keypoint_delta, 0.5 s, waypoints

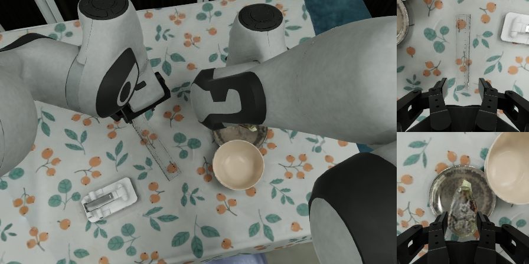R 95 778 397, 0 100 0, -66 0 -75, 42. L -131 726 373, 0 100 0, -83 0 -56, 48. Camera 866, 0 91 41, 100 0 0

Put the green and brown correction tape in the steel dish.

R499537502474500469527501530 L500501501500500500500500500
